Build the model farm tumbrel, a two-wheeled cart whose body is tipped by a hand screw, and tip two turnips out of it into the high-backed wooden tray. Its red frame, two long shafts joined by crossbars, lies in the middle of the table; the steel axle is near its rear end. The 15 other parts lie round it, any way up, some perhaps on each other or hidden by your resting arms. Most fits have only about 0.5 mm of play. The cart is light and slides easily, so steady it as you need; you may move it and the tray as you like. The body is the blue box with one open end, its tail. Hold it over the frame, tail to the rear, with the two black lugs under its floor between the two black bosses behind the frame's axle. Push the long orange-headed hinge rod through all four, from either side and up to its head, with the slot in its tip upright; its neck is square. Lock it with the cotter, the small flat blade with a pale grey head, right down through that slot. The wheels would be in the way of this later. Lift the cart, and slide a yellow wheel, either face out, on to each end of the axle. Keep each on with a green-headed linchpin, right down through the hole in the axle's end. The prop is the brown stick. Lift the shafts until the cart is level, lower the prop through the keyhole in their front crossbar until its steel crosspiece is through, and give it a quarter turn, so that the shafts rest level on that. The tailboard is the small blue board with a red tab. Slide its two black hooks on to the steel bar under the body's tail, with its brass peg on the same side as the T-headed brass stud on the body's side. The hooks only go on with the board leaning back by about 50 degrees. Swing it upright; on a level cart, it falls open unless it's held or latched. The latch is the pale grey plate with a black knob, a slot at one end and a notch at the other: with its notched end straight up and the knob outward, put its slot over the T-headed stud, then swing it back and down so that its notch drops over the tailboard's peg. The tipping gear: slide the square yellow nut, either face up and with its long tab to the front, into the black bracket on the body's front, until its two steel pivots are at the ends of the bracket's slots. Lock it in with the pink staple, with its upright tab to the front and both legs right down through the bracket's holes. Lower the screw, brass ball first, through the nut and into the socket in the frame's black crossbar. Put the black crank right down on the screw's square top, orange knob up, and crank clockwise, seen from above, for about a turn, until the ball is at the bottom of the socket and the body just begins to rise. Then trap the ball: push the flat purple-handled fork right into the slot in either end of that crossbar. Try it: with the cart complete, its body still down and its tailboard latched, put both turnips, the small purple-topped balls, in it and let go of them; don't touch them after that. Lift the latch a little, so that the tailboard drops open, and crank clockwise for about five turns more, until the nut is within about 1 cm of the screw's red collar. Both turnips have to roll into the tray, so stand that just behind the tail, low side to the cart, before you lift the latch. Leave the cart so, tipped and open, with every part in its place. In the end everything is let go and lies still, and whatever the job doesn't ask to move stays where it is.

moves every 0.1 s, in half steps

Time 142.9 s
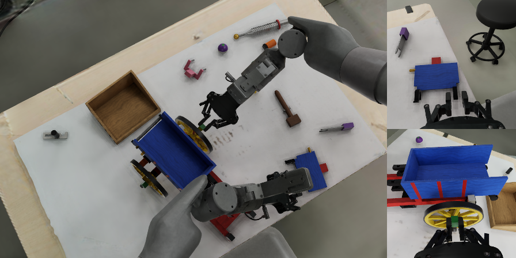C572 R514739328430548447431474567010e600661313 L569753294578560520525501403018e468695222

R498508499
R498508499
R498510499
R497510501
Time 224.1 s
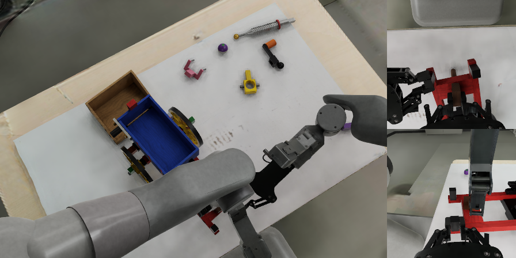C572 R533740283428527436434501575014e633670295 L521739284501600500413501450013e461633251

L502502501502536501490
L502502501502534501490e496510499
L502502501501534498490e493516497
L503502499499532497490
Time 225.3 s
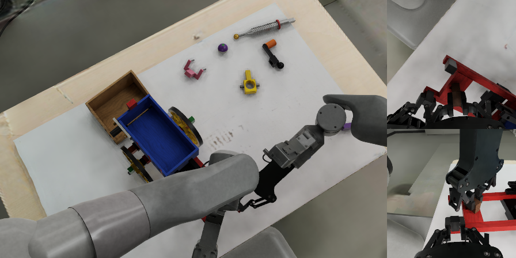C572 R533740283428527437434501575014e633670295 L521739285501600500404501526013e460637251

L505502498501534498490e493524495
L505502498500534500490e493530495
L505502498498532499490
L503502497499532497490
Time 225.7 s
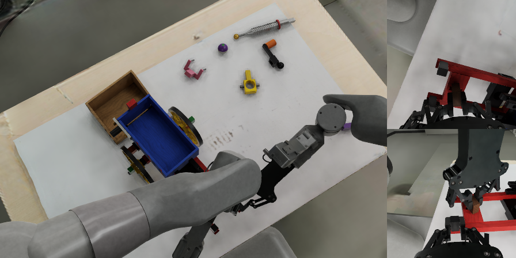C572 R533740283428527437434501575014e633670295 L521739285501600500414501551013e460640250

L503502497499534497490
L506502496501534498490
L506502496500532500490
L506502496498532499490e504500501
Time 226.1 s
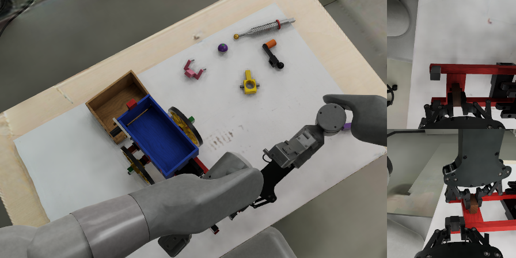C572 R533740283428527437434501575014e633670295 L522739284501600500430500571013e459643250

L504502495499518497490e503492503
L503502497
L503502497
L503502497
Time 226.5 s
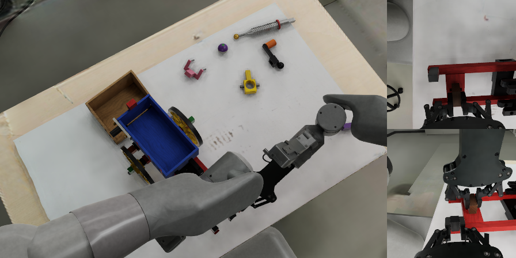C572 R533740283428527437434501575014e633670295 L522739284501600500433501575013e460642250

L503502497
L503502497
L503502497
L503502497
R499502497 L503504497
L503504497
R501502498 L503504497e513468510
R501504498 L503504497e517460511
R499504497 L503504497500500500514
R499502497 L503504497500500500508
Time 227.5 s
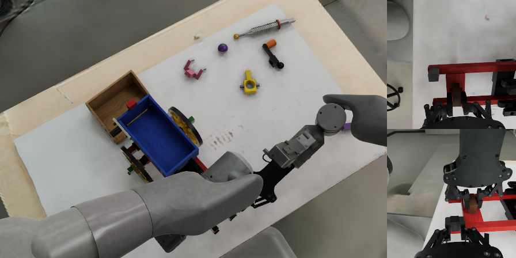C572 R533740283428527436434501575014e633670295 L522739284502600500433501574018e461637251

L501502496500500500505
hold
hold
hold
R501502503498500499514 L500494500
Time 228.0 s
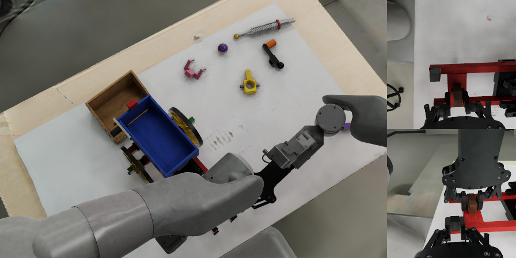C572 R533740282428527436434501575015e633670295 L522739284502600499433502574021e461637252

R501502503498500499506 L500490500
R502498505 L499478502
R503492510 L499470502e510452502
R507486514 L499466504e512444503
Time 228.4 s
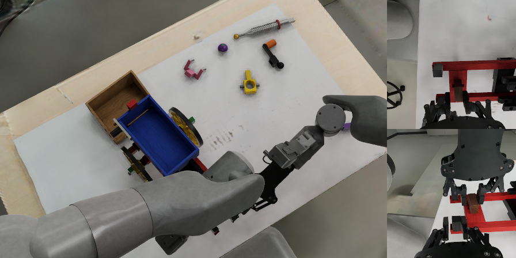C572 R534740282429527435433503575020e633670295 L522735283502600499433502574021e462632252

R510484517 L495466507
R510484517 L499472504
R506490513 L499482502
R503490514 L499492502e510476502
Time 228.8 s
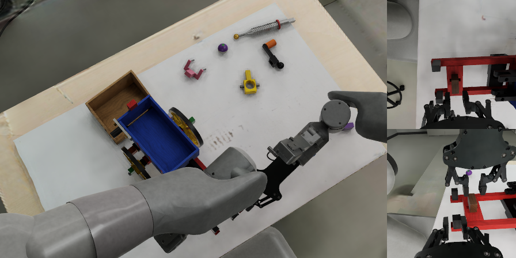C572 R536738284429527435433503575020e635668295 L522731284502600499433502574021e463627251

R505486515 Le512476503
R507486516 L497498501
R505488515e503482508
R505488515e503482508
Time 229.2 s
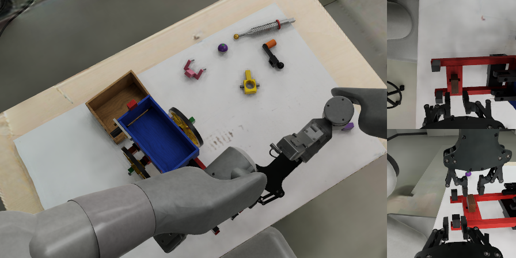C572 R537736285428526435434503575020e635666295 L522731284502600500433501574021e464624252

R507488514
R506490513 Le508486501
R503492510 Le508486501
R499494508
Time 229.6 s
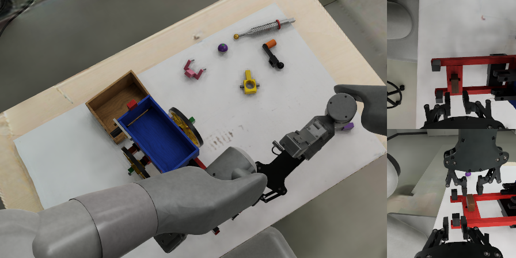C572 R538734286429527435433503575020e636665296 L522731284502600500433501574021e464623252

R499496508
R499496508
R499496508
R499498508
R499498508
R500496506
R498496506
R497496507
R499498508
R499498508
R499498508
R500496506
R498496506
R498498506
R498498506
R500498506
R498496506
R498496506
R498498506
R499498504
R499498504
R499498504
R498498506
R499498508500504496505 L482494497
R499500513498506488505 L464490494
R502500518497508481500 L443486492
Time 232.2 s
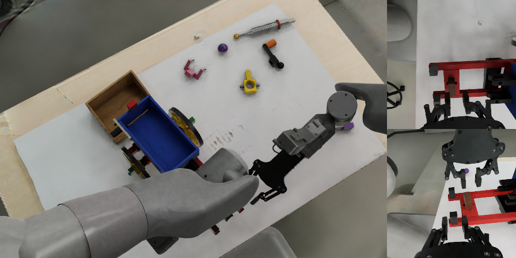C572 R538735287428530437436508577024e637663296 L518729283502600500433501575021e461621249

R502500522496510477500 L432484488
R502498516500508485500 L450488491e478468474
R502498518499508487500 L450488491e486460475
R502502522495510479500 L435482491
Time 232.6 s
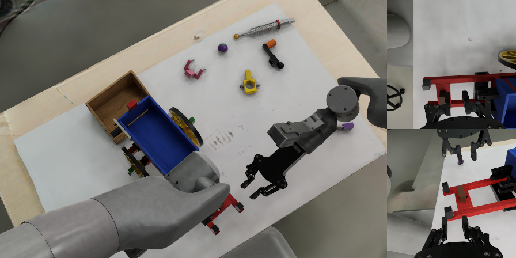C572 R538735291429539441443519580024e638660296 L506727281502600500434502575021e455616243

R500500526497512480500 L432482492
R502500527499512480500 L433484489
R503500529497512480500 L432484488e481460460
R502498529497512481500 L433484489e489456463
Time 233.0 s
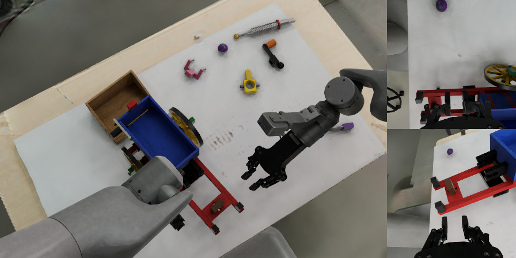C572 R539736296431548446454529584024e639657296 L493723278502600499433502575021e449611234

R501500530497514481500 L428480491
R502500533497514480500 L429482489
R502498533498514482500 L435484489
R499498534498514482500 L435484489
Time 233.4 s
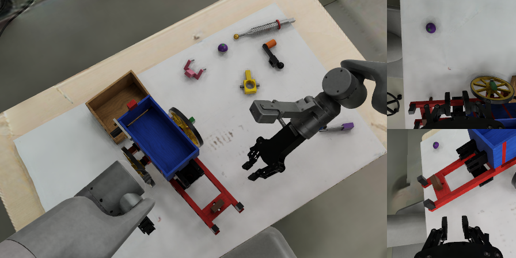C572 R539737302434557451468537587024e640656297 L479720276502600499434502575021e444606226

R500500537497516480500 L431482490
R499498536498516482500 L435482491
R501498541499518480500 L436482492e470508451
R503500551497522475500 L435484491e466516450
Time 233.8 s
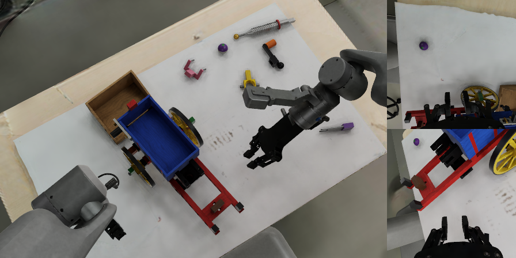C572 R540738309438567458486544589024e639654298 L466716274501600499434501575021e440605217

R503500557497524475500 L463492496
R501500558499526476500 L487498499
R501502558501526477500 L497498503
R501502558501526477500 Le486520492
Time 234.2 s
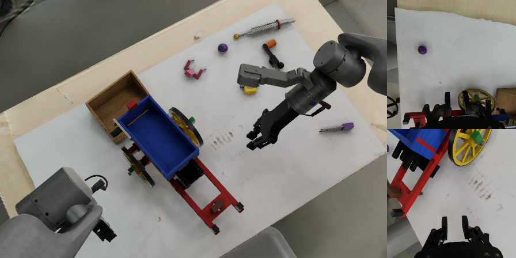C572 R541739321445577468512545588024e637654299 L463715273501600500433501575021e438606214

R501502558500528478500 Le484524491
R499502558500528478500 L503504499
R501504558502528479500
R499502558501530481500
